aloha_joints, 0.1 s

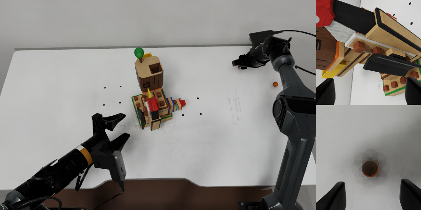R joints -6 139 -116 10 48 -23, 563 -353 60, 41 7 -91, 18 -98 0, 47. L joints -32 61 -19 29 -17 41, 245 107 210, 69 -61 -38, -54 -8 -84, 65. Camera -1 4 850, 44 0 -90, -2 -100 -1
[-0.557, 1.059, -0.331, 0.508, -0.302, 0.721, 0.65, -0.108, 2.429, -2.028, 0.181, 0.832, -0.409, 0.47]

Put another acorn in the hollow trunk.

[-0.557, 1.059, -0.331, 0.508, -0.302, 0.721, 0.65, -0.103, 2.451, -2.044, 0.178, 0.825, -0.404, 0.48]
